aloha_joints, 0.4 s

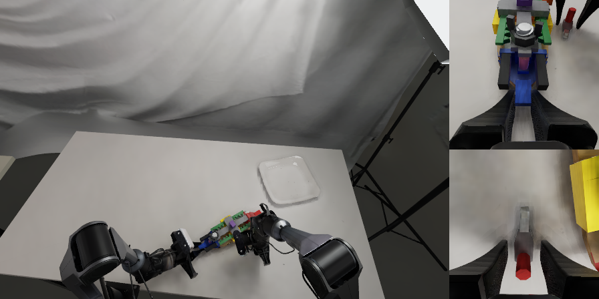R joints 33 101 -46 0 40 -77, 222 -154 19, -1 0 -100, 95 32 -1, 36. L joints -52 104 -11 2 -51 -2, 192 53 33, 48 -65 -58, -80 -60 0, 18. Camera -70 -37 919, 64 3 -77, 9 -100 3
[-0.900, 1.815, -0.199, 0.036, -0.888, -0.027, 0.18, 0.578, 1.763, -0.800, 0.006, 0.695, -1.342, 0.36]

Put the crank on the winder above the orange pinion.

[-0.900, 1.815, -0.199, 0.036, -0.888, -0.027, 0.04, 0.587, 1.780, -0.772, 0.007, 0.638, -1.331, 0.36]
